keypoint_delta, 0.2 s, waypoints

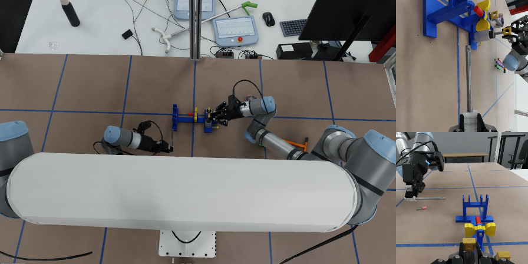R 91 1383 684, -86 50 2, 4 1 100, 20. L -123 1397 505, 81 58 -3, 58 -82 -2, 22. Camera 1505, 1 92 40, 100 -1 0

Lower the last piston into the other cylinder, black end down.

R500511500501500520499500480 L500500500488518500513482500
